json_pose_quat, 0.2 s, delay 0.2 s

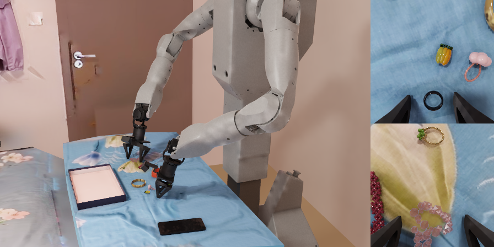R 473 -210 15, 27 22 -94, 64 -77 0, 70. L 454 143 13, 32 -13 -94, -39 -92 0, 47. Base. Camera 885 1667 885, -31 -89 -34, -94 33 0
{"right": {"position": [0.473, -0.210, 0.015], "rotation": [0.060, -0.925, -0.337, -0.165], "gripper": 0.070}, "left": {"position": [0.454, 0.143, 0.013], "rotation": [0.034, 0.965, -0.197, 0.172], "gripper": 0.047}, "base": [0.000, 0.000, 0.000]}

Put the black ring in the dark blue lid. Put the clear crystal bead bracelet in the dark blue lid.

{"right": {"gripper": 0.057}, "left": {"gripper": 0.035}}
